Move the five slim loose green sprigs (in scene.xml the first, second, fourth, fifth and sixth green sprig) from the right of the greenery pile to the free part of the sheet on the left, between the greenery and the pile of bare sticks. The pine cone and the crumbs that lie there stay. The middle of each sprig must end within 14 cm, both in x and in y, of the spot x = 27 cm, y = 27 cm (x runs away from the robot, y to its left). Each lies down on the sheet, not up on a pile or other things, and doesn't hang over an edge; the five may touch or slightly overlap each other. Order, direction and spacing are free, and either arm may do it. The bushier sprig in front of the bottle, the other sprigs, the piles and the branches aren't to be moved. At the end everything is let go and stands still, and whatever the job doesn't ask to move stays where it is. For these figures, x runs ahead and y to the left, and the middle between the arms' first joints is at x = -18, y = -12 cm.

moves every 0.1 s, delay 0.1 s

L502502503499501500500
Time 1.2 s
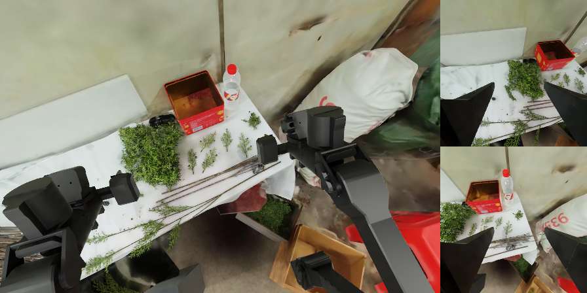C566 R539626318481567572597499526087 L428620285479564574596499528086

L507506511497504500500
L515513522495508500500
L525520532492511499500
L534528539489514500500
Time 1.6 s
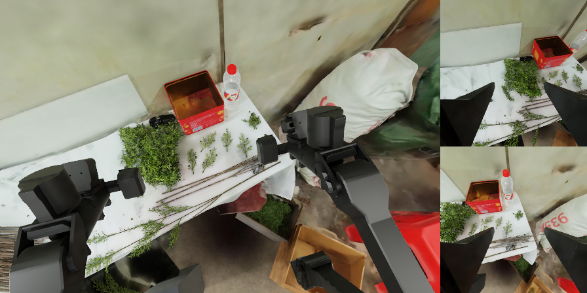C566 R539626318481567572597499526087 L432624291485568572598500521086

L542535543488517500500
L550543543487519501500
L557549540486520501500
L563553535486520501500
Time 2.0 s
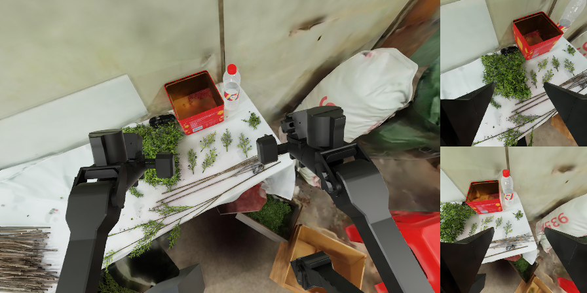C566 R539626318481567572597499526087 L450640308501580560600501498086

L564555528486520502500
L562555520488519503500
L557551513489516502500
L548545507491513502500
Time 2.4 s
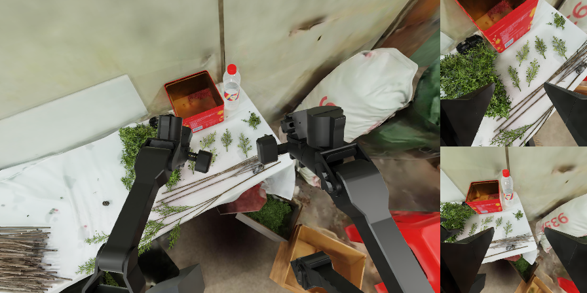C566 R539626318481567572597499526087 L474663318512590542596500471086

L536534504494510502500
L521521501496507501500
L508508501498503500500
L502500501
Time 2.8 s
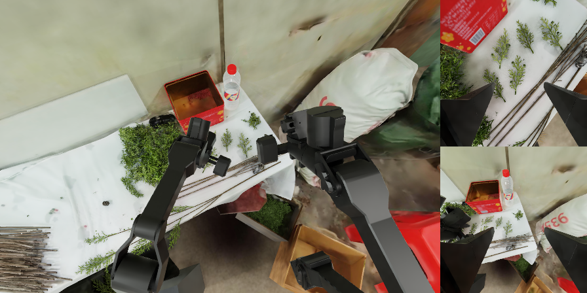C566 R539626318481567572597499526087 L487675319515593532591499460086

hold
hold
hold
L501504503501502500495
L503510505501503501495
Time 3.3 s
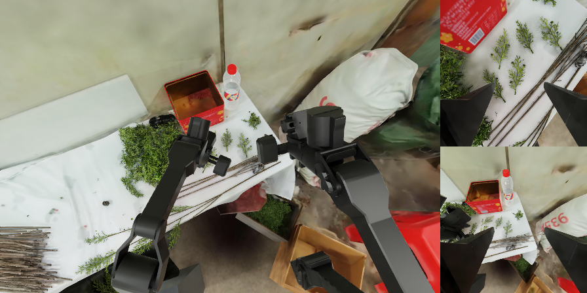C566 R539626318481567572597499526087 L487676319516593532591499459085

L503513506500503501492
L502513506500503500492
L502512506500504500492
L503512506500504500492
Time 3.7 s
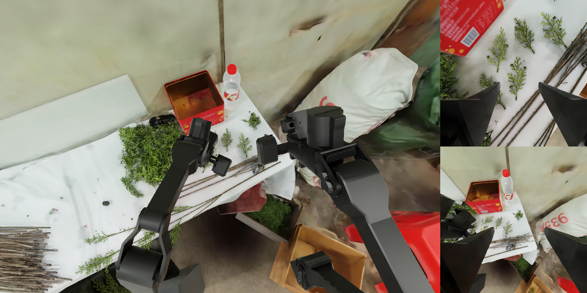C566 R539626318481567572597499526087 L488680321517593531590499455069

L503513506500503500492
L502513505500503500493
L501513503500504500500
L500514502500504500495
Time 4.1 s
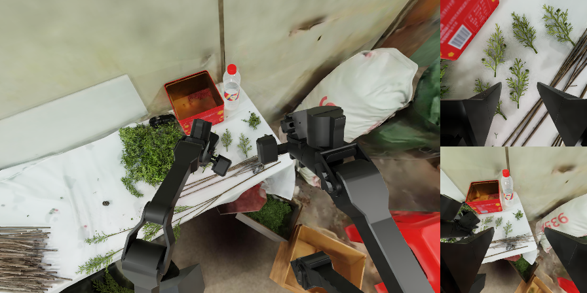C566 R539626318481567572597499526087 L489686323518594530587499451057

L501512501
L501510500
L500506500
L500504501
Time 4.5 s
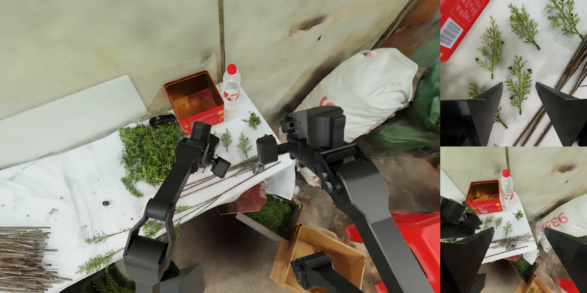C566 R539626318481567572597499526087 L489690323519594530586499449057

L501503500500500500495
L500502500500500500495
L500501500500500500492
L500501500500500500492
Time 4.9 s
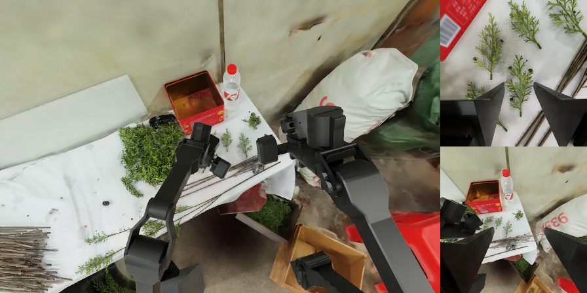C566 R539626318481567572597499526087 L489691323519594530586499449049

L500500500500500500495
L500500500500500500492
L501499500500500500492
L500500500500500500492
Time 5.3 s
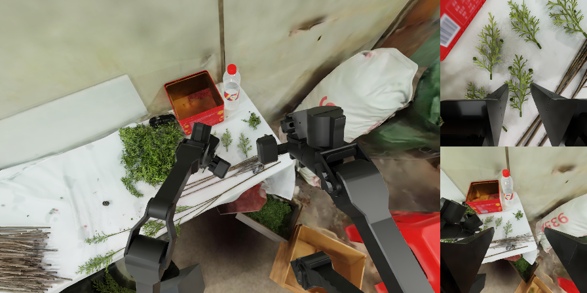C566 R539626318481567572597499526087 L489691323519594530586499449034

L500497500500500500492
L500494500500500500495
L500489500500500500492
L500485500501500500495
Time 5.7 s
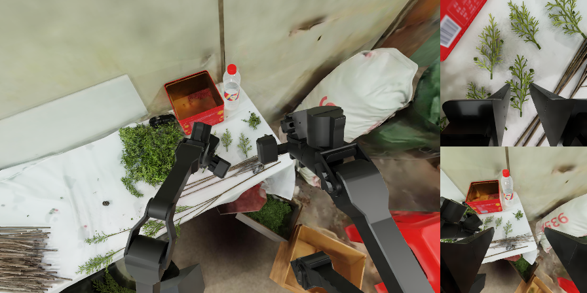C566 R539626318481567572597499526087 L489690323519594530586499449029

L500485500501500500495
L500485500500500500506
L500485500
L500484500
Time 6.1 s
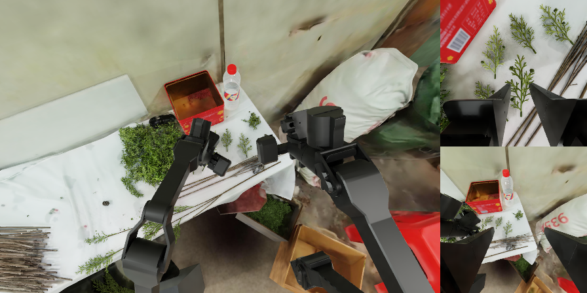C566 R539626318481567572597499526087 L489684323519594530586499449029

L500484500
L500484500
L500485499
L500485499
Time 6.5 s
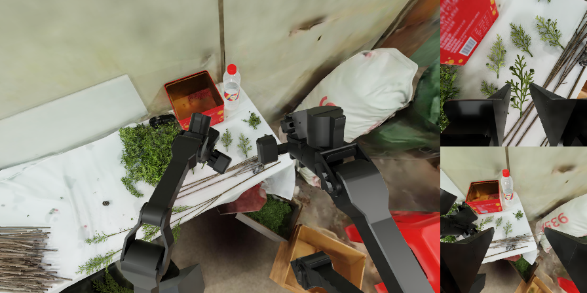C566 R539626318481567572597499526087 L489678323519594530586499449029

L500485500
L500485500
L500490500
L500497500
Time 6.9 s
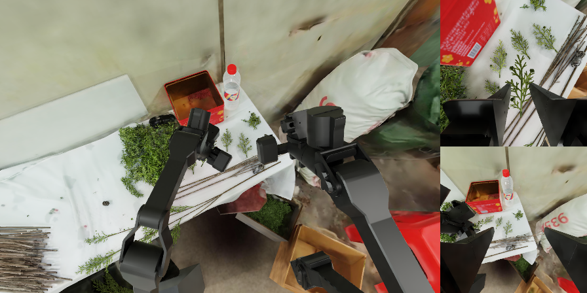C566 R539626318481567572597499526087 L489673323519594530586499449029

hold
hold
L492500502500498500500
L471500509500493500500
L441499517500487500500
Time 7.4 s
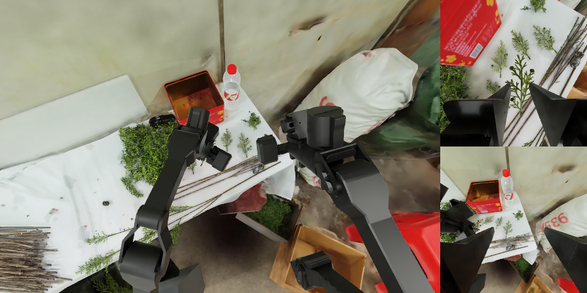C566 R539626318481567572597499526087 L487672324519593530587499450029

L413499521500481500500
L391499517500476500500
L378499508500474500500
L371499496500473500500
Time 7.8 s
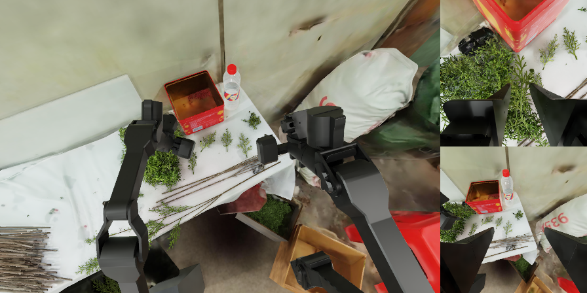C566 R539626318481567572597499526087 L450672330509594534597499476029

L374498485500473500500
L383499475500474500500
L402500470500478500500
L425500472500484500500
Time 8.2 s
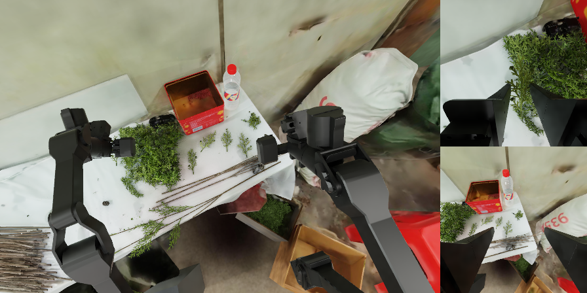C566 R539626318481567572597499526087 L402672323497594535599499512029

L456500481500490500500
L483499492500496500500
hold
hold
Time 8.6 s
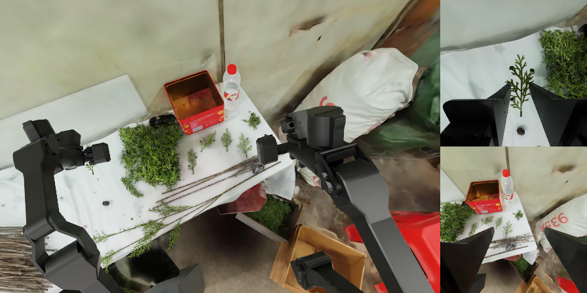C566 R539626318481567572597499526087 L386672316492594534597499524029

hold
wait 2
L500505500
L500510500
L500513500
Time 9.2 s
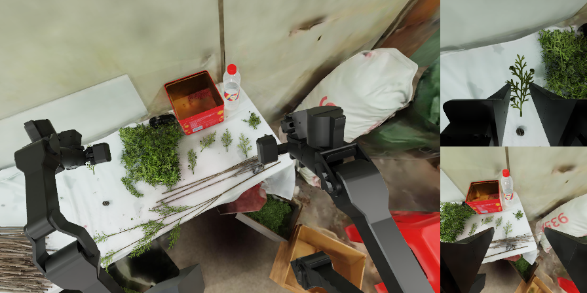C566 R539626318481567572597499526087 L386673316493594534597499524029

L500513501
L500513501
L500513500
L500513500
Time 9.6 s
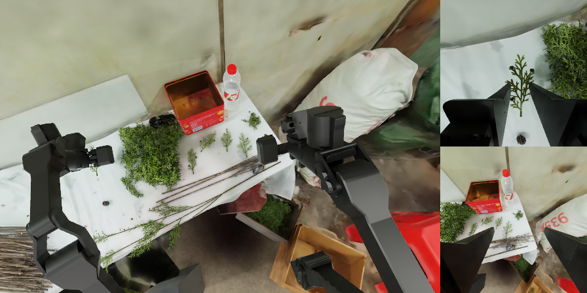C566 R539626318481567572597499526087 L386678316492594534597499524029

L500513500
L499513501
L500514500
L500514500
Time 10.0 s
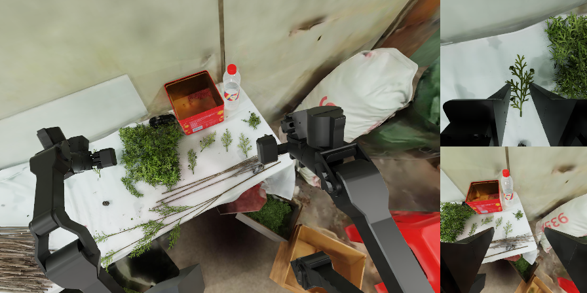C566 R539626318481567572597499526087 L386683316492594534597499524029

L500513500
L500512501
L500513500
L500511500
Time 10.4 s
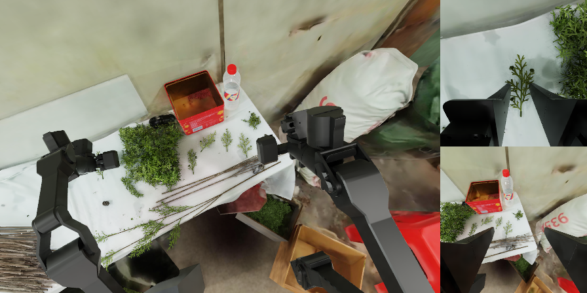C566 R539626318481567572597499526087 L386688316492594534597499524029

L500509500
L500504500500500500515
L500502500500500500515
L500499499500500500509
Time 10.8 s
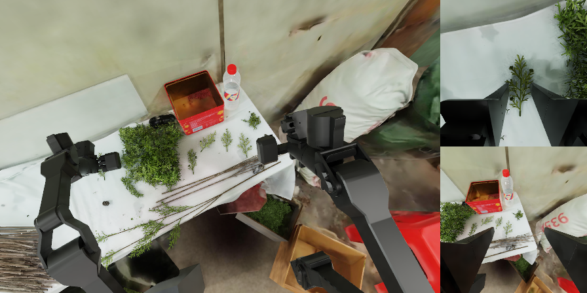C566 R539626318481567572597499526087 L386691316492594534597499524041

L500495500
L500490499
L500486499
L501486499500500500508
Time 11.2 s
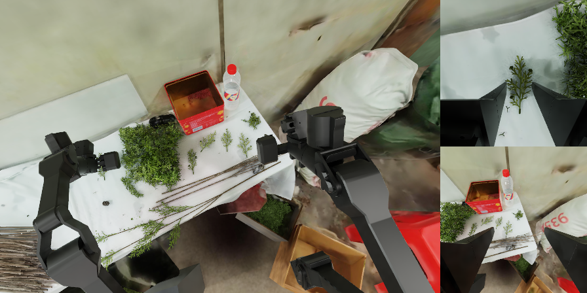C566 R539626318481567572597499526087 L386689316493594534597499524043

L501486498500500500508
L503486496
L503486495
L503487495
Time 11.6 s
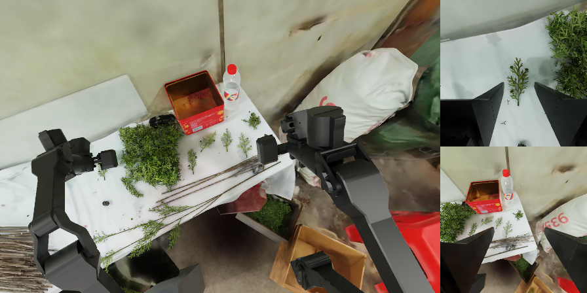C566 R539626318481567572597499526087 L386683315492594534597499524052

L504489494
L504488494
L504488493
L504488493
